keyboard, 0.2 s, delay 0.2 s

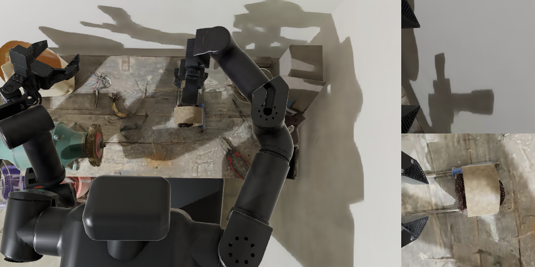R -37 1224 276, -12 99 -11, -99 -10 13, 47. L -411 1065 359, 33 55 76, 92 0 -40, 103. Camera 1352, 1 100 9, 100 -1 0

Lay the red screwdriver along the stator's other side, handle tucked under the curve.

esc
